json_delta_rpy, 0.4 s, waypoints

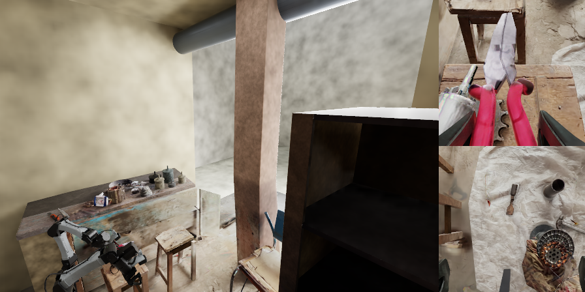R 276 -354 310, 46 2 -89, 1 -100 -1, 98. L 302 121 192, 77 3 -63, 2 -100 -2, 47. Camera -1 -1384 1274, 64 74 -22, 76 -66 0

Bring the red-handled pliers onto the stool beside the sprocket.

{"right": {"position": {"x": -0.1, "y": 0.1, "z": 0.2}}, "left": {"position": {"x": 20.1, "y": -81.6, "z": -58.7}, "rotation": {"roll": -3.3, "pitch": -0.4, "yaw": -15.4}, "grip": 0.02}}
